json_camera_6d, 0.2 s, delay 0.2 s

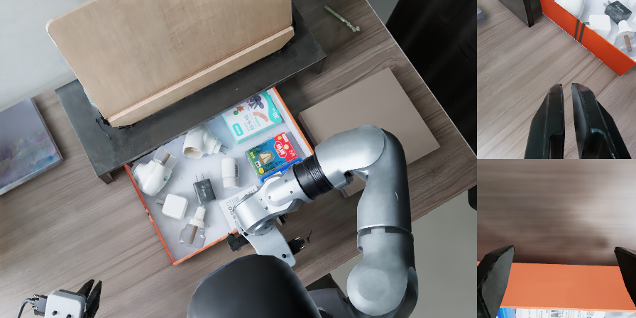R 34 131 953, 6 31 95, -88 46 -10, 80. L -227 202 837, 22 -62 75, 97 25 -8, 7. Camera 975, 0 -25 -97
{"right": {"position": [0.034, 0.131, 0.953], "rotation": [0.470, 0.829, -0.302, -0.881, 0.464, -0.098], "gripper": 0.080}, "left": {"position": [-0.227, 0.202, 0.837], "rotation": [0.137, -0.743, -0.655, 0.965, 0.248, -0.079], "gripper": 0.007}}

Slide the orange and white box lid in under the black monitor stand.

{"right": {"position": [0.017, 0.102, 0.958], "rotation": [0.473, 0.858, -0.198, -0.881, 0.462, -0.103], "gripper": 0.082}, "left": {"position": [-0.227, 0.202, 0.837], "rotation": [0.138, -0.743, -0.655, 0.965, 0.249, -0.079], "gripper": 0.007}}
